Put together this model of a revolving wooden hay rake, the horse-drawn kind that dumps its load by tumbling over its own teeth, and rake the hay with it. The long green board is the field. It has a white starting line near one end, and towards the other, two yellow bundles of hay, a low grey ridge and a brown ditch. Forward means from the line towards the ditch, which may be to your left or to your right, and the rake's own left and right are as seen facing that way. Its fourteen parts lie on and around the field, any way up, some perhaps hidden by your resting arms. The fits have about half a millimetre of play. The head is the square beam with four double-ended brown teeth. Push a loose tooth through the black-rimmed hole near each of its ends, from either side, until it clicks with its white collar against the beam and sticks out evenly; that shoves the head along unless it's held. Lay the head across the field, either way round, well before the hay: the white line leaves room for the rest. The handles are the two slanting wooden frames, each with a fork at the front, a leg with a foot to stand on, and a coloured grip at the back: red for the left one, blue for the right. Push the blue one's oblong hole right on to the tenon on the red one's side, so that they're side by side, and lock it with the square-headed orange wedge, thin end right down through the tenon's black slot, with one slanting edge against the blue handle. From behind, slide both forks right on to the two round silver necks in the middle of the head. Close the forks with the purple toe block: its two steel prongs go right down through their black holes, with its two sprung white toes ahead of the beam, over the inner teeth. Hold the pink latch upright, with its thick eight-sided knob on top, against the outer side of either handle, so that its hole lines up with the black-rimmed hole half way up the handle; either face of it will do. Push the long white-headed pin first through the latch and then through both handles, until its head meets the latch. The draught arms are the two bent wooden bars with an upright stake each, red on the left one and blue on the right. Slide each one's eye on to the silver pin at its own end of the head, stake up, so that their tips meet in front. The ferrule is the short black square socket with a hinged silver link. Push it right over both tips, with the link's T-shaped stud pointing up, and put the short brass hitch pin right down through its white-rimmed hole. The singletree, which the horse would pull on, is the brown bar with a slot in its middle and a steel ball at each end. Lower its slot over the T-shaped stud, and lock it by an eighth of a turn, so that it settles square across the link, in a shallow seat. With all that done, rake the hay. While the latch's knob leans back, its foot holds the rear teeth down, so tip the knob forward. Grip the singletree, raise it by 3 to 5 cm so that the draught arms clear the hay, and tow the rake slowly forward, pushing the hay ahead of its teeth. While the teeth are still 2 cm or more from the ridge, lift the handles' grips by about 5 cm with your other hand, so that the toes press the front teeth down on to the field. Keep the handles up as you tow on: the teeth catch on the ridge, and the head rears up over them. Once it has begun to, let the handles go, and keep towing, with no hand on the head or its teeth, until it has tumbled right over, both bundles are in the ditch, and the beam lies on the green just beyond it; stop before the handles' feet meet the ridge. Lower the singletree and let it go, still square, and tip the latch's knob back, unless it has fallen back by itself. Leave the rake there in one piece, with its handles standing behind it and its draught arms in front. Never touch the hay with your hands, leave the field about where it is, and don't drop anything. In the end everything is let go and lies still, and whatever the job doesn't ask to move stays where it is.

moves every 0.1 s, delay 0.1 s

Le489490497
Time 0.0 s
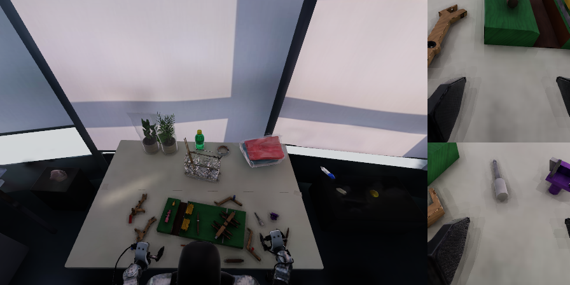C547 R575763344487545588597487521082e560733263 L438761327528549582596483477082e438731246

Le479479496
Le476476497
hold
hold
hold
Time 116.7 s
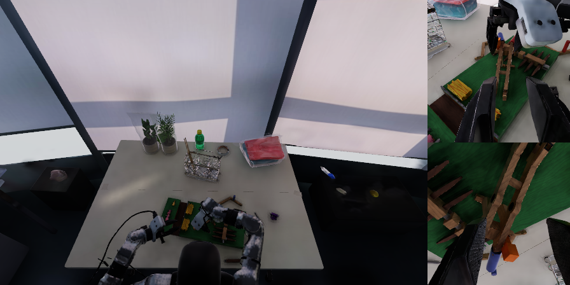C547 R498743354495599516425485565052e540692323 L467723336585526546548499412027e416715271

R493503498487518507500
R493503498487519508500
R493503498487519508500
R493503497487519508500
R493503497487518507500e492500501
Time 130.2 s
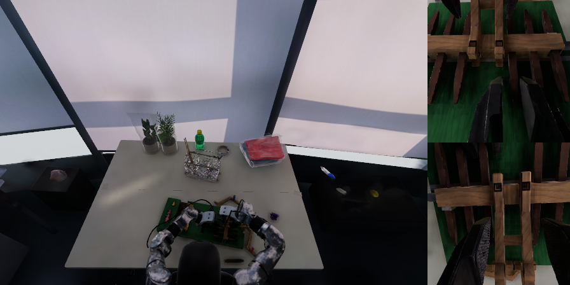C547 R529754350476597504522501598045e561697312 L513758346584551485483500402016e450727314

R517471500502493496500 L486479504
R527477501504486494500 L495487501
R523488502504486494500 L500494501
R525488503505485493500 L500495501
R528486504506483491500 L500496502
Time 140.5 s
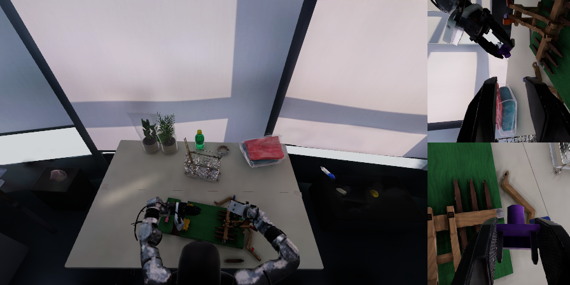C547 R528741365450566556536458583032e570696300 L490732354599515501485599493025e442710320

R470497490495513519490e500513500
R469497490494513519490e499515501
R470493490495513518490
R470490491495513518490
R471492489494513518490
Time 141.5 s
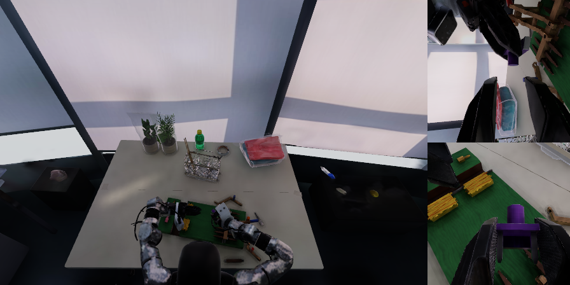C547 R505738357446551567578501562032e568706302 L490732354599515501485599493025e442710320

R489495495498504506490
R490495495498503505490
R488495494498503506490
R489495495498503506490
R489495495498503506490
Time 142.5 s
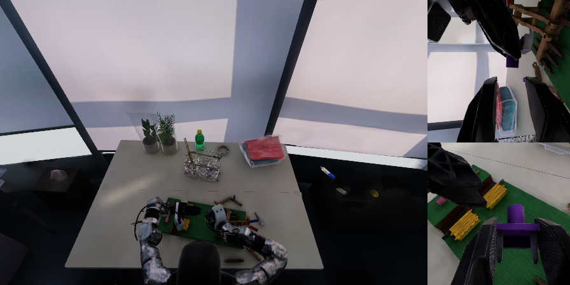C547 R499736354448548570584517551032e565712303 L490732354599515501485599493025e442710320

R497497498
R497497498
R498498499
R498499500
hold
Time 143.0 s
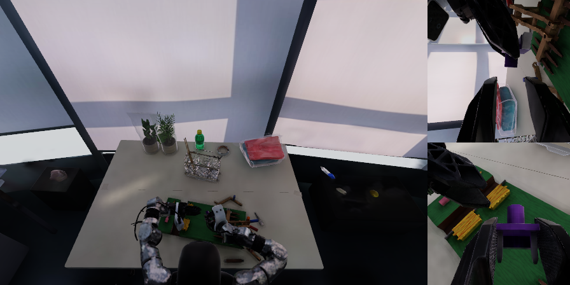C547 R498735353447548570584517552032e565713303 L490732354599515501485599493025e442710320

hold
hold
hold
L507501500502500501500
L512502500504500502500
L516498500505501501500
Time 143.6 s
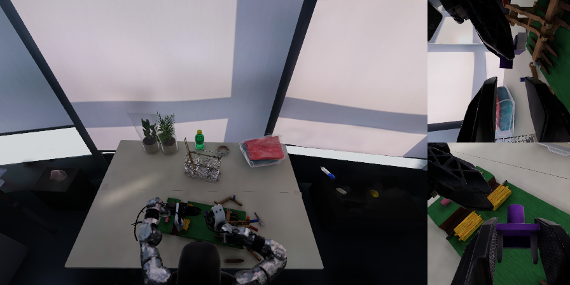C547 R497735353447547570584518552032e565713304 L491734354598518502482598493025e442711319

L516495501506501500500
L513496500504501500500
L511496500503501499500
L511496500
L511498500
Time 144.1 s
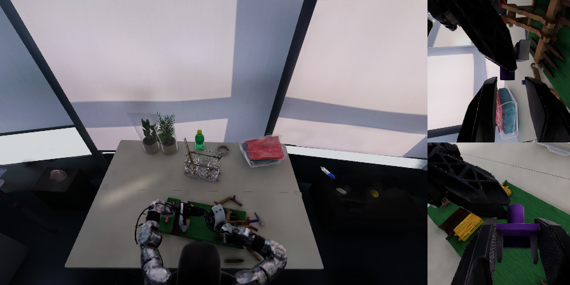C547 R497735353447548570584518552032e565713304 L496735353598520502480598498025e442714318

L511498500
L508497500e499497500
L505496501e498496500
L503498500
L503498500501500499474
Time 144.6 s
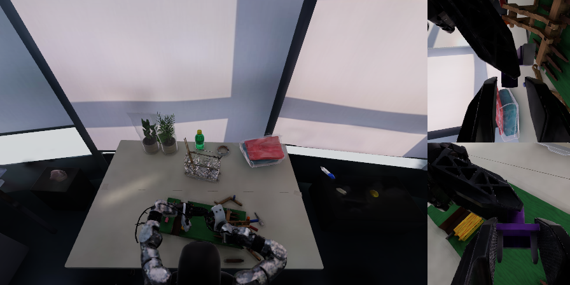C547 R497735353447548570584518552032e565713304 L498735354598520502480598499025e442714318

L503497500501500499474
L502498500501500500487
L501499500500500500487
L501499499500500499487
hold
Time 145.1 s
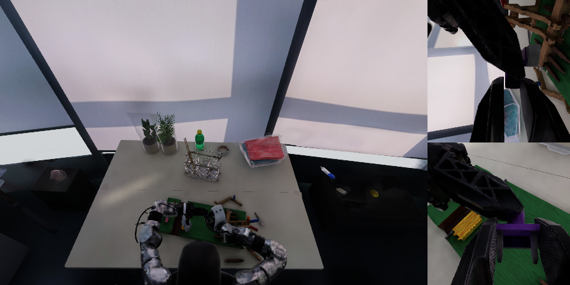C547 R498736353447548570584518552032e565713304 L499734354598519502481598499014e442714318

hold
hold
hold
R500499499500500500514
R499499499500500500514
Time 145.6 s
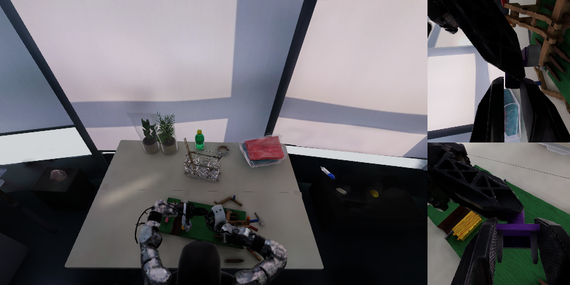C547 R498736353447548570584517551032e565713304 L499734354598519502481598499014e442714318

R499499499500500500512
R501503500
R502503500
R502502500
R502502500
R505497496
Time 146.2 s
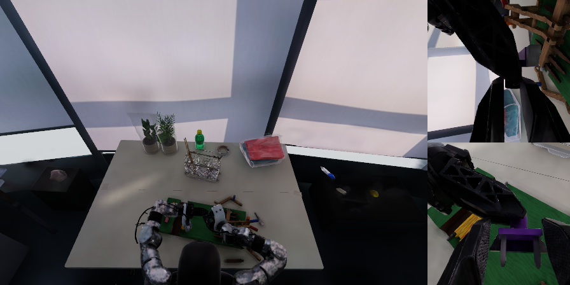C547 R497735353447547570584518552044e565712303 L499734353598519502481598499014e442714318

R507492492
R510483485500500500507
R511478480499499501507
R520485492503495503500 L503501500504498505490
R527494506507491506500 L507503500508495510490
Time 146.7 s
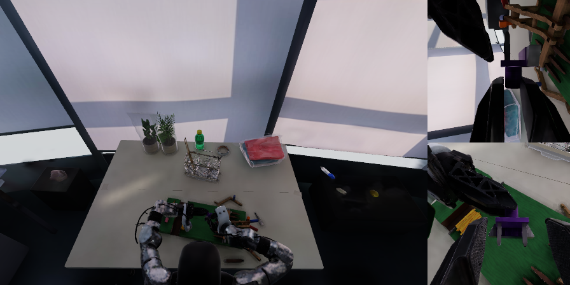C547 R502730349447547571584516552050e569708300 L499735353598520502480598499014e441715318

R524498514509492506500 L508499500509495509490
R527496518512491505500 L509496502510495509490e487502491
R529498515512489505500 L508497502511494511490e489500493
R533502514511491503500 L507502500509495511490
R535501509511491502500e504503484 L509502499508495510490
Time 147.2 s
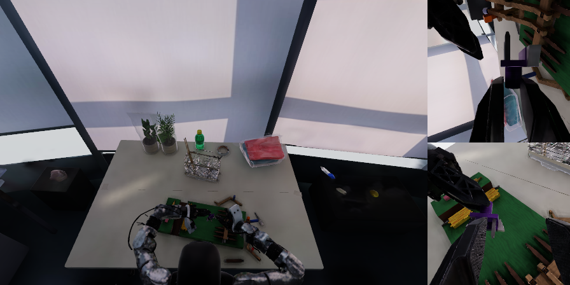C547 R514731353435536567575517564050e574704289 L502736353593533512465593510014e436717313

R537501504511491502500e503504484 L508503501509494511490
R540501502511492501500 L506503501509494511490
R540498497511491500500 L506502501510494511490
R541501492509492499500 L505503502511493512490
R540502489507492499500 L505503502511493512490
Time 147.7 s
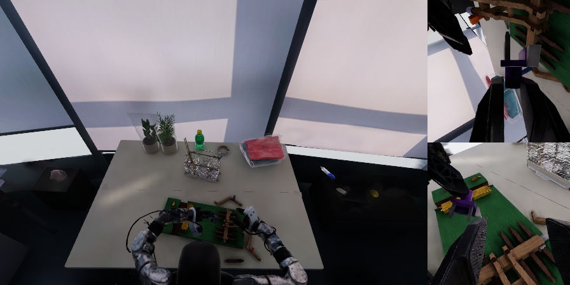C547 R529733353425525561565511575050e575706283 L506737352586545523451585518014e435719311

R538503485506493498500 L505502503511493512490
R538505481505494497500 L506503502510494512490
R535506480504494497500 L506505502510494512490
R533507478504495496500 L506505501510494512490
R533511476502495495500 L505504502511493512490
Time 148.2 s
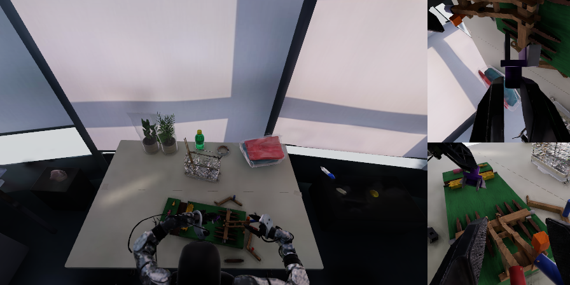C547 R544735346419523554557504582050e576706279 L509738352576554536436573524014e437721311

R531514474501496495500 L505503502510493512490
R520508484501497497500 L506503502512492514490
R511504492 L507503502514492516490
R504501497 L508502502516491517490
R503500499 L507501503517490517490
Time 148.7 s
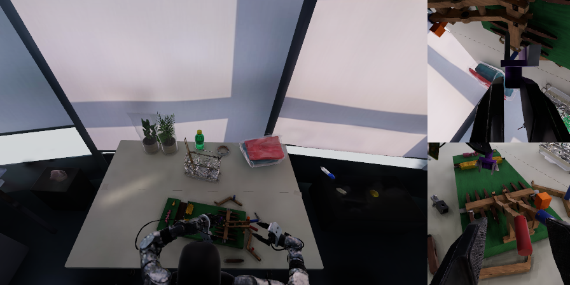C547 R552739338417525550551501586050e576707277 L512740351561561551421555527014e442723313

R503500499 L508501503517490517490
R503500499 L507501503517490517490
R503500499 L507501503516490518490
L506501503516490518490
L506501504517490517490
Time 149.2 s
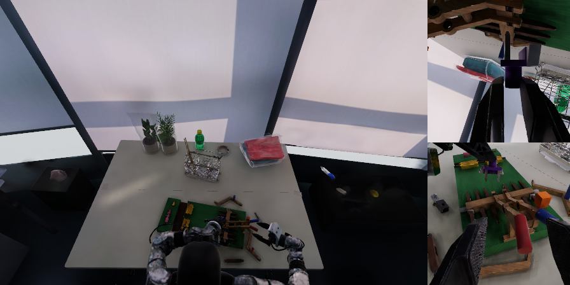C547 R553739338417525550551500586050e576707277 L517742351538561569408528526014e454725316

L505501504516490516490
L503499503512493511490
L501500503509495508490
L500502503507497505490
L502503502507497504490
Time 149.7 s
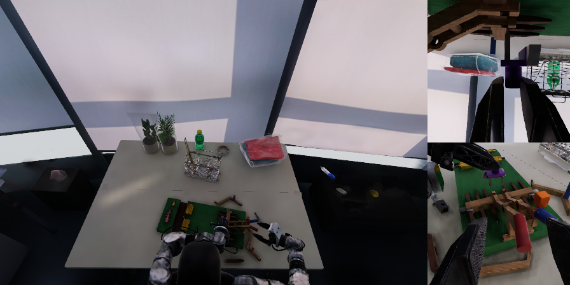C547 R553739338417525550552500586050e576707277 L519744351521555581402507520014e463725316

L503503502507497504490
L503504501506497503490e508497501
L501502501505498502490e504496502
L500499501504499501490
hold
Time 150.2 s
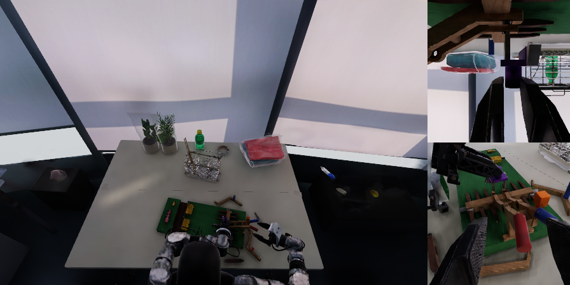C547 R553739338417525550552500586050e576707277 L520746352516551584402501518014e466725316

L500497501
L500497501
L500497501
L500497501
L500497501
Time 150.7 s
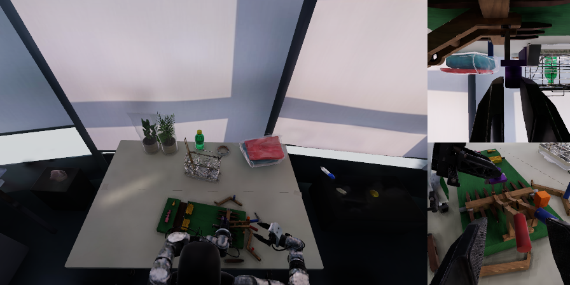C547 R553739338417525550552500586050e576707277 L520746352515551585402500518014e466725316

L501498500
hold
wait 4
L501501500
hold
hold
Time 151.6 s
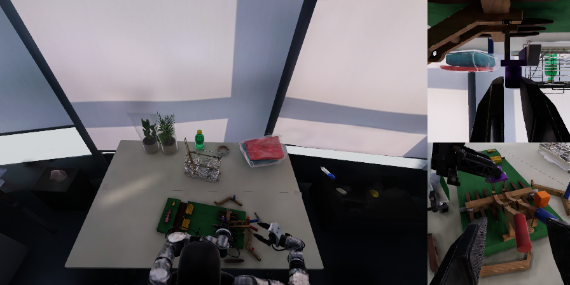C547 R553739338417525550552500586050e576707277 L520746352516550585402500518014e466725316

hold
hold
L500504500500500499490
L500506500
L500508499
L499508500
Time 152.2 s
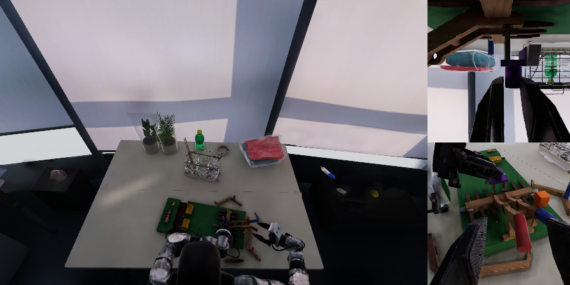C547 R553739338417525550552500586050e576707277 L520747352516549586402501518014e466725316

L500508500
L500509500e499497502
L500507499e500496503
L499509499
L499511499
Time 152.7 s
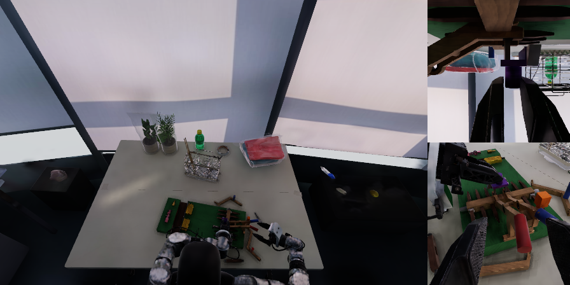C547 R553739338417525550552500586050e576707277 L520749352516548586402501518014e466725316

L499509500
L499509500
L499509500
L499508499e500497502
L500505499e500495503
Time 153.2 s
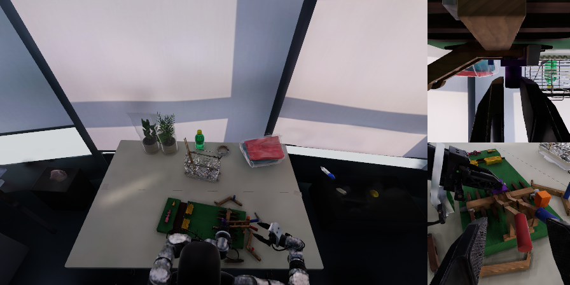C547 R553739338417525550552500586050e576707277 L520752352516549586402501518014e466726316

L499504499
L498504500
L499503500
L499502500
L499502500
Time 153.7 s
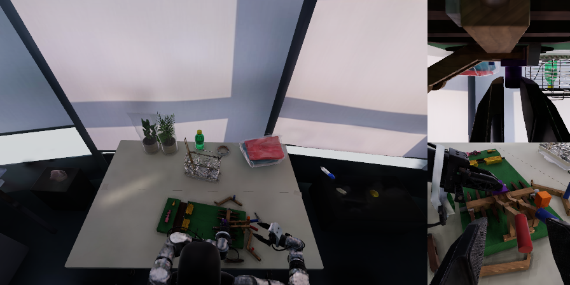C547 R553739338417525550552500586050e576707277 L520753352516548586402501518014e467725316

L499502500
L499502500
L499502500
L500500500
hold
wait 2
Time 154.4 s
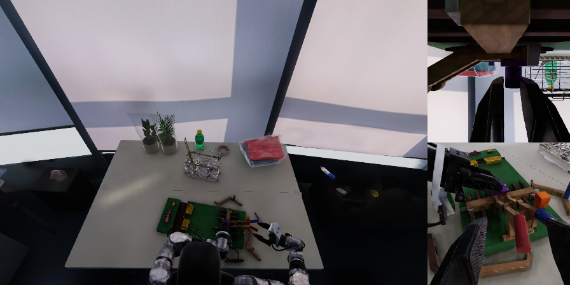C547 R553739338417525550552500586050e576707277 L520753352516549586402501518014e467724316

hold
R512497509499506500495 L500500500500500500514
R524495518498513500495 L500500500500500500514
R529494521498515501500 L500500500500500499511
R528504520496517499495 L501498500
R527515519494519497495 L501498500
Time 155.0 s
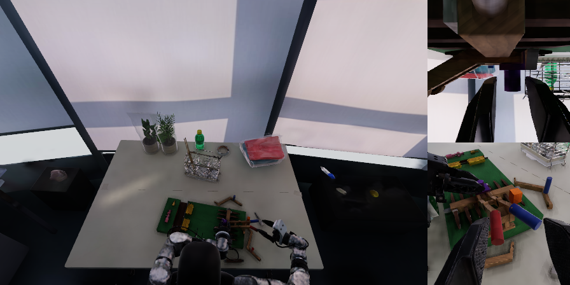C547 R560738343424527559562502579045e576707278 L520754352515550585402500518026e466724317

R522528516491520494493 L500491497501504497500
R517535512490519493495 L500486494500508495500e486489509
R509526507493512494500 L501487494499508496500e488488508
R505525503493510495500 L502486490498508496507
R505524502492510495500 L500486487498508496507
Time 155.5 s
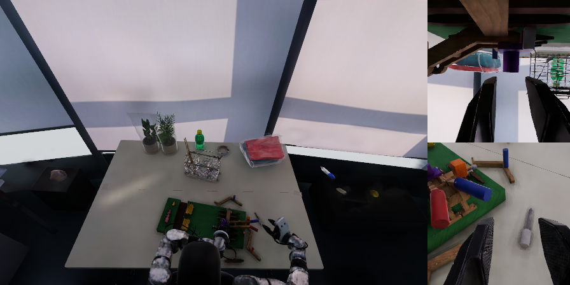C547 R569747349445538574581503559038e575708279 L520749350524549584403505524027e463722319

R504525501492510495500 L499482488499508496500
R503519500494507496500 L501485491499506497500
R502516499495506496500 L502491495499503498500
R502514499495505496500 L501496499
R501514499495505497500 L500498501
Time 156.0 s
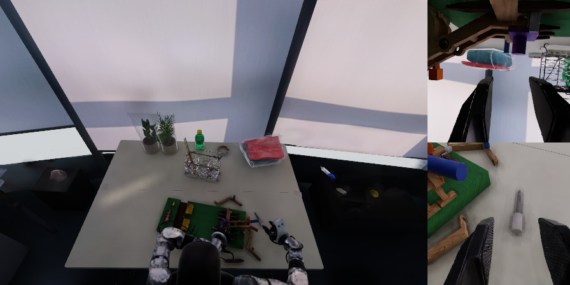C547 R571754350457547577588503547038e575708278 L520745346533549581406510532033e459720320

R502512499495504496500 L499498501
R501511499495504497500 L499498501
R501512499495504497500 L500498501
R501510500496504497500
R500507500498502497500
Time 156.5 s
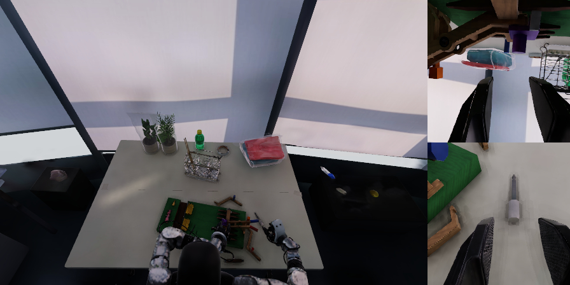C547 R572759350465553577592502540038e576708278 L520744346533549580406510532033e459719320

R498504500
R499502500
R498502500
R498501500
R498501500
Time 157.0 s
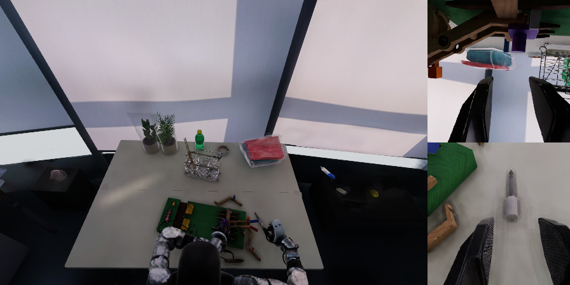C547 R573760350467555577592501539038e576708278 L520744347533549581406510532033e459719320

hold
hold
hold
hold
R497508505 L485502501496500502500
R495515510 L470503502492499503500
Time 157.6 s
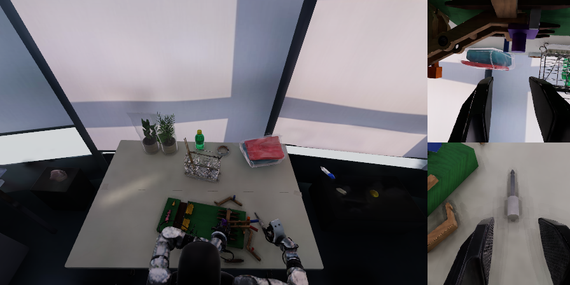C547 R572760350467555577592501540038e575708279 L519744347533550581406510532033e458719320

R496520512 L462503502489499503500
R499518509 L464503499488500503500
R499515508 L464504499487500503500
R499512508 L464504498487500503500
R500508505 L464504498487500503500
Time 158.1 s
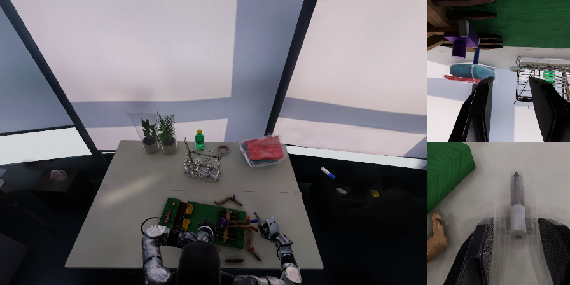C547 R569766356466554577592501540038e573715283 L502746349526563573404508527033e444713319

R501504501 L463504499487499504500
L464504499488499504500
R500500499499500500462 L464505499487500503500
R500500499500500500462 L462506499487500503500
R500500499500500501475 L462506500487499503500
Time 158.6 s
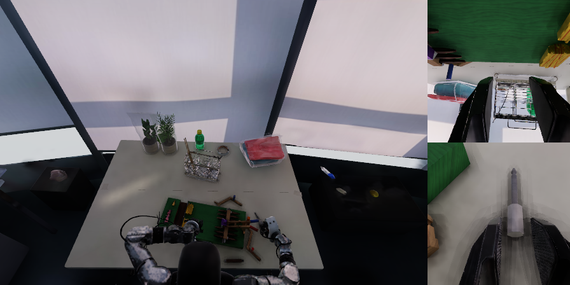C547 R569768356467555577592500539019e572716284 L485747350520576562403507523033e431704314

R500500500500500500488 L462506500487499504500
R501500500500500500488 L461505500486498504500
R500500500500500500488 L460506500486498504500
L459507500486498504500
L457507500486498504500
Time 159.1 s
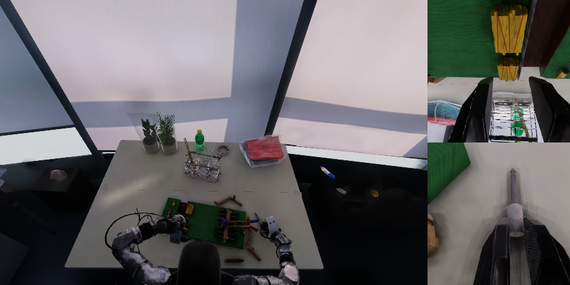C547 R569768356467555576592501539012e572716284 L468748351514587548402504521033e424697307

L457507499486497504500
R506487500 L456507499486497504500
R512473500 L456507499486497504500
R515465500 L456507499487497505500
R508475501 L467506499491497504500
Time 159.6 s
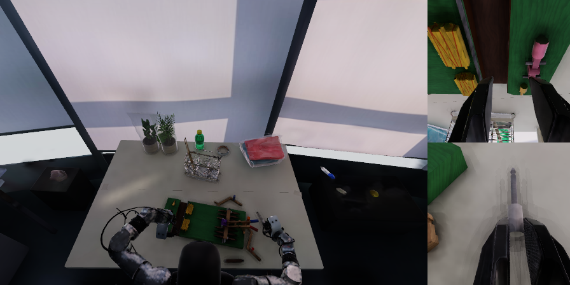C547 R573763356468556576592498540012e573713284 L452749352509594532402503519033e423693306

R509481500 L482504498494498502500
R511484500 L492503498497498501500
R515483500 L496502499
R513485501 L497502499
R511486502 L497501499
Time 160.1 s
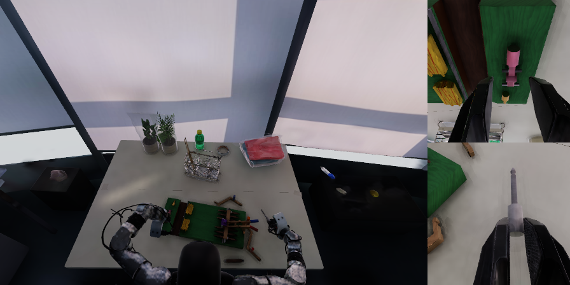C547 R576755355466556575591500541012e575708283 L446750352506596526402501518033e424693306

R509488502 L497501499
R508489502 L497501499
R508489502 L498501500
R508489502
R508489502
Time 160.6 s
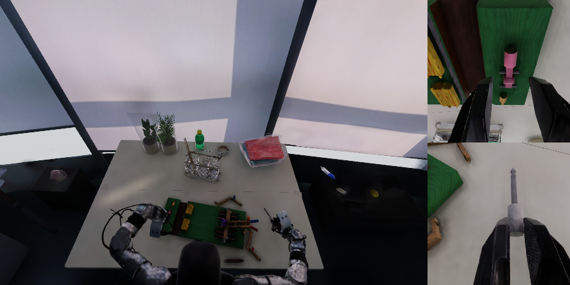C547 R579752355466556575591500541012e575706284 L445751352505597526401501517033e424693306

R506491502
R504494501
R502496501
R502496502
R502496502
R502496501
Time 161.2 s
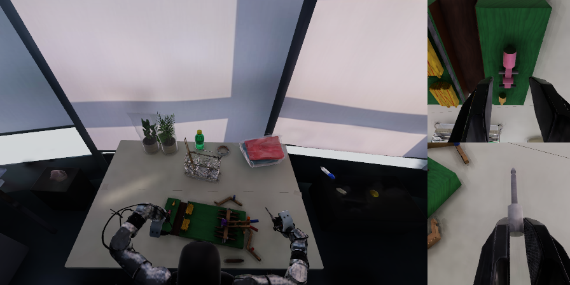C547 R581750355466556576591500541012e575706284 L445751352505597526401501516033e424693306

R501497501
R501498501
hold
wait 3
L500513503501501500500
L501527506
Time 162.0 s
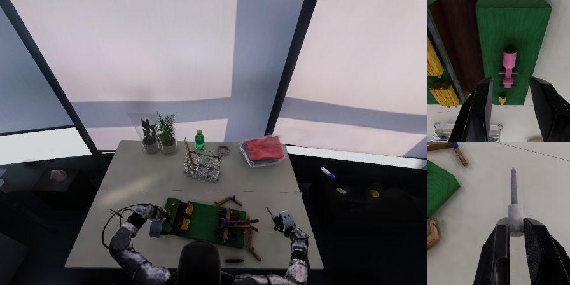C547 R581749356466555576592500540012e575705284 L446751352506597525401501517033e424693307

L500531508
L501526509
L499514507
L499506504
L499501502501500501467
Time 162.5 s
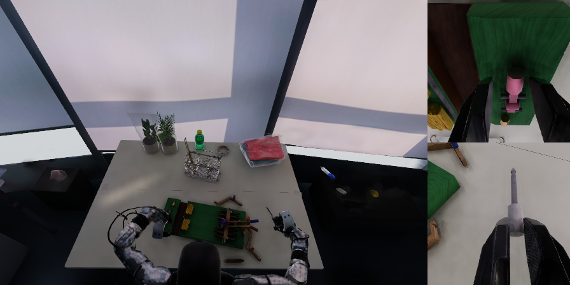C547 R581749356466555576592500540012e575705284 L446761354506596526401502517033e426698309

L500501500501500500467
L500501500500500500481
L500501500500500500488
L500501499500500501488
L500501499500501501488
